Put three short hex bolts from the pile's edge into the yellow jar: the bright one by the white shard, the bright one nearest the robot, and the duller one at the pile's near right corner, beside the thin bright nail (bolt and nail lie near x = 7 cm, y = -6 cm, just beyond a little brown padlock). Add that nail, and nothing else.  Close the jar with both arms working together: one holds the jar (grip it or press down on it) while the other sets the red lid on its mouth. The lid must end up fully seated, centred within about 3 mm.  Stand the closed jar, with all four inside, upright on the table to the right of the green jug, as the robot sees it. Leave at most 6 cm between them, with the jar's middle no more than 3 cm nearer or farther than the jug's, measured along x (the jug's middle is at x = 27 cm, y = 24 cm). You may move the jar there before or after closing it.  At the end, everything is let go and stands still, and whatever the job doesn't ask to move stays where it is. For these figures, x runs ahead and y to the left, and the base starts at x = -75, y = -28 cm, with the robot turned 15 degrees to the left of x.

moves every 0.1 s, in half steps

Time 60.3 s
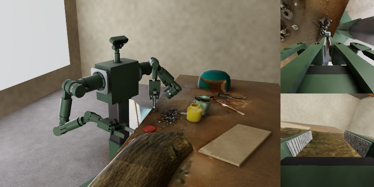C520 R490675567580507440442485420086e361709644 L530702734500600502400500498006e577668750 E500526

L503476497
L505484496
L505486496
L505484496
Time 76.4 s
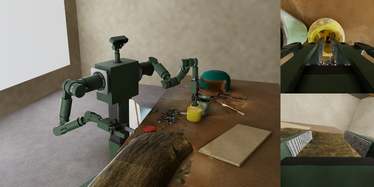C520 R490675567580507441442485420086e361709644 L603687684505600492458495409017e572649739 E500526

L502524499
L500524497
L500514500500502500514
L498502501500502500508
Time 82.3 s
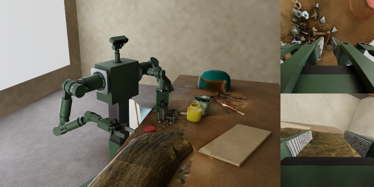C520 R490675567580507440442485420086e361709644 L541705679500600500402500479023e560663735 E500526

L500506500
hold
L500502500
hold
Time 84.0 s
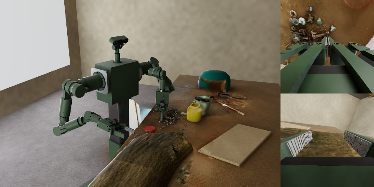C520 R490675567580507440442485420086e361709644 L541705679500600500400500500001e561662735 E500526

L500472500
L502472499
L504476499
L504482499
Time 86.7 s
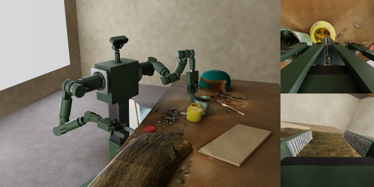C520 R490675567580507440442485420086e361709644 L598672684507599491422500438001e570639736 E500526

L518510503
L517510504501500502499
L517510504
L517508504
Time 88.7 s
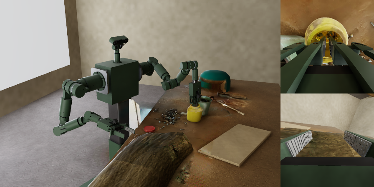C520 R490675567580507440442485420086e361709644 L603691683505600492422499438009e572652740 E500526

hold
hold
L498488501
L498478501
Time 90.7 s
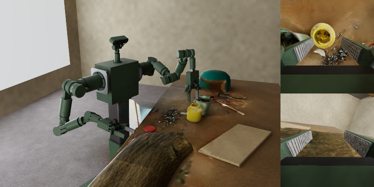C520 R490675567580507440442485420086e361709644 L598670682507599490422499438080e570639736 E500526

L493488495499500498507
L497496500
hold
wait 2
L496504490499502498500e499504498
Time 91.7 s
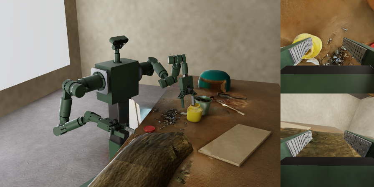C520 R490675567580507441442485420086e361709644 L588677667513598482413503452084e565644734 E500526

L353572387486548491500e457554484
L321574393486552493500e453554486
L299570413486554499500e451548487
L293562437486552502500e454546493
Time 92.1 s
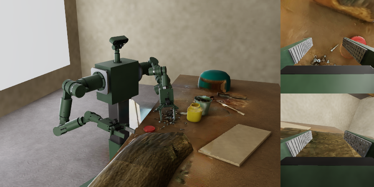C520 R490675567580507440442486420086e361709644 L544694641505593465400503493084e554656730 E500526

L311550463488544505500e458536494
L349534483492532507500e468526496
L410518494495518504500e480514499
L467506499498506501500e493506501
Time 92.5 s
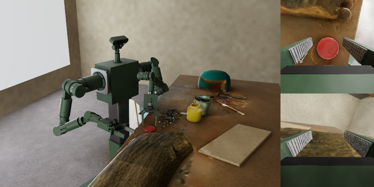C520 R490675567580507440442486420086e361709644 L517700638495591460401500514084e548661729 E500526

L496500501
hold
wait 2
L502512499
L502524496
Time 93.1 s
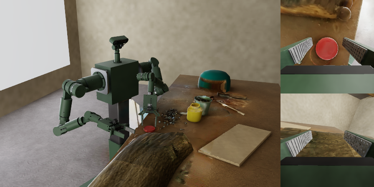C520 R490675567580507440442485420086e361709644 L516702637494591460401500514084e548662729 E500526

L502520499
L501518502
L500522500
L500514500
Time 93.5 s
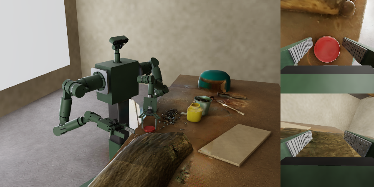C520 R490675567580507440442485420086e361709644 L516706637494591460401500514084e548664730 E500526

L501510502
L501514502
L500508503500502500495e493514504
L500500503500502500495e491510502
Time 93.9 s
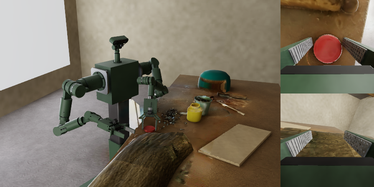C520 R490675567580507440442486420086e361709644 L517708637494591460401500515082e548666731 E500526

L497500500500500500495
L500500500500500500491
L500500500500500500495
L500500500500500500491
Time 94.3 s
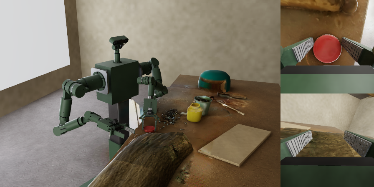C520 R490675567580507440442486420086e361709644 L517708637494591460401500515079e547667731 E500526

L500498500500500500495
L500500500500500500495
L500488500500500500495
L500474500500500500505
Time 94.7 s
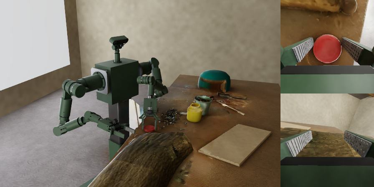C520 R490675567580507440442486420086e361709644 L517707638494591460401500514079e547666731 E500526

L506472500
L511474504
L508482503
L508482503
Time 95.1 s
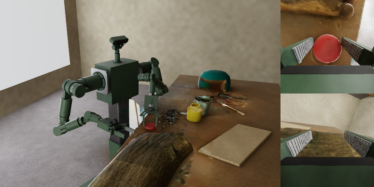C520 R490675567580507440442485420086e361709644 L518703638494591460401500514079e548664730 E500526

L511476506
L508482503
L503492500
hold
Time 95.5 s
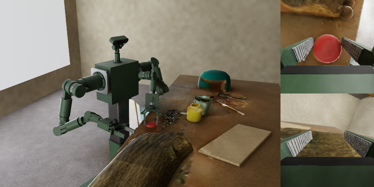C520 R490675567580507440442485420086e361709644 L520699639494591460401500514079e550663730 E500526

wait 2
L517498504e508498503
L558492518506498500500e528496510
L609482540508496501500e550490517
L648466556508494501500e573488529
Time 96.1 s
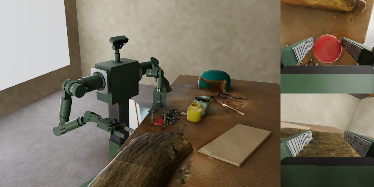C520 R490675567580507440442485420086e361709644 L533698644494593463401499514079e555662732 E500526

L674450574507494502500e585478540
L684428591504494502500e592472547
L679412604498496501500e590464554
L663402610494498500500e584462559
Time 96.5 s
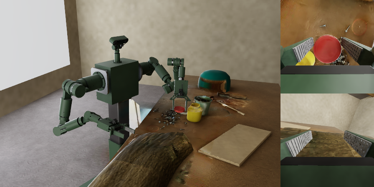C520 R489675567580507440442485420086e361709645 L571683664494594466401497511078e575657742 E500526

L642402610492498499500e573460558
L611410599490500498500e558464553
L579432580492500497500e541472541
L544458547493500498500e522484526
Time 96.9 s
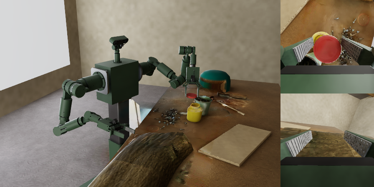C520 R490675567580507440442485420086e361709644 L597664687495592460401499511078e588649754 E500526

L516484515e509494511
L503498503
hold
hold
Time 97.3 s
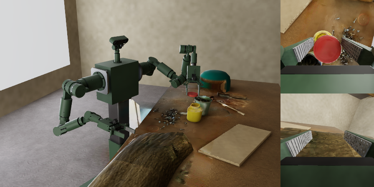C520 R490675567580507441442485420086e362710644 L598663688495591459401500511078e589648755 E500526

hold
R511502506502498499500e507502499
R545508527509492495500e527508492
R590512554518486490500e554514482
R630512585522478486500e578518474
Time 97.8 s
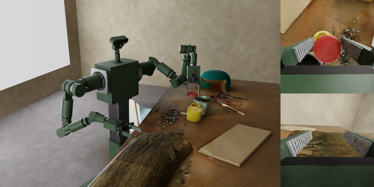C520 R504678576585508448448497415086e370711641 L598663688495591459401500511078e589648755 E500526

R662508618526470485500e600516468
R683498650528466486500e620508461
R691486681525462489500e636496458
R688478707520458493500e644480458
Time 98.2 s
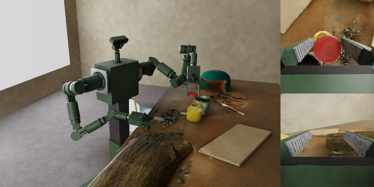C520 R545678612597508475474520405086e397711633 L598663688495591459401500511078e589648755 E500526

R673476723513458497500e650464458
R651482726504460502500e650446461
R627492714498466507500e645428468
R603502687491474508500e635416477
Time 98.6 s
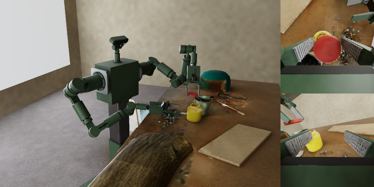C520 R574676655599511501499524403086e426702626 L598663688495591459401500511078e589648755 E500526

R585510651483480507500e620408485
R571516611480488507500e604406494
R560512575480494504500e585410503
R553506542477498501500e568418507
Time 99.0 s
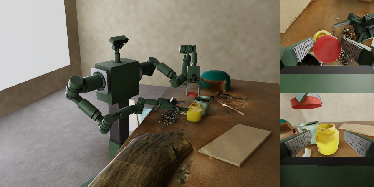C520 R592680682598518509508509401086e450680625 L598663688495591459401500511078e589648755 E500526

R544498520480502499500e552430508
R532494506487502498500e535448509
R518494500492502499500e518472505
R507496499e507488502
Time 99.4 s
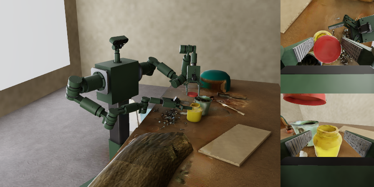C520 R598680684598518506506500400086e457671626 L598663688495591459401500511078e589648755 E500526

hold
hold
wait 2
R510502502 L500506497
R521504503 L502514496
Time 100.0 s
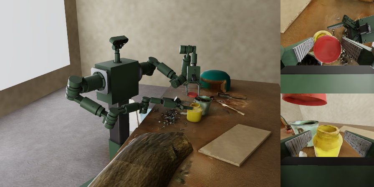C520 R599680684598518506506500400086e458671628 L598664688495591459401500511078e589649755 E500526

R515502502e495524525 L502510496
R513504502e491534529 L502510496
R515510502 L503514497
R514508501 L502512499
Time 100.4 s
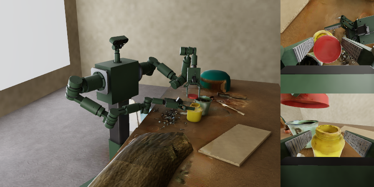C520 R603681684598518506506500400086e457674633 L599666687495591459401500510078e588651756 E500526

R506504500 L500512497
R500504500e489522515 L502512496
Re488526516 L503510497
R498504501 L502510499
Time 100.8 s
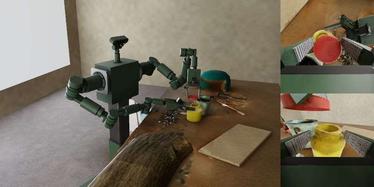C520 R603682684598518506506500400086e456677635 L599669686495591459401500510078e588653756 E500526

R500502500 L500510497e491510492
R500502500 L502510496e491508492
L500508497
R500502500e492514512 L502508499
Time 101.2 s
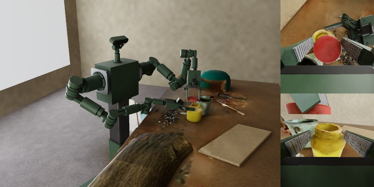C520 R603683684598518506506500400086e456677635 L599671686495591459401500510078e587655755 E500526

Re492516512 L500506497
L500506500
R500502500 L502506499
L502504499
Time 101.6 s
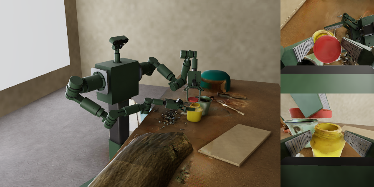C520 R603683685598518506506500400086e455679637 L600672685495591459401500510078e587656756 E500526

L500504500
R500502500 L502504499
L502504499
Re494510508
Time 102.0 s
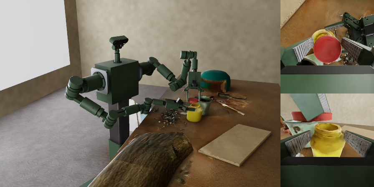C520 R603683684598518506506500400086e455679637 L600673685495591459401500510078e587657756 E500526

Re494510508 L500504500
L500504497
L500504497e492504491
L500504500e491504492
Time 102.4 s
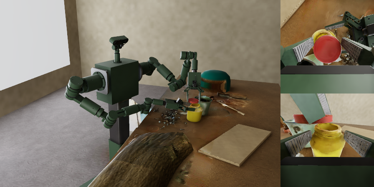C520 R603683684598518506506500400086e455680638 L600674685496591459401500510078e586657755 E500526

L499504498
L502504499
hold
hold
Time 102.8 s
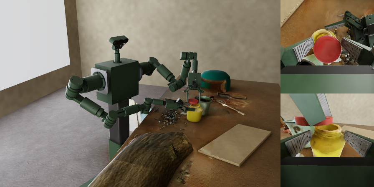C520 R603683684598517506506500400086e455680638 L600675685495591459401500511078e586658755 E500526

hold
hold
hold
hold
R500502500
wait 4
L504502489500500500490
L507502478
L507502478
L508502479
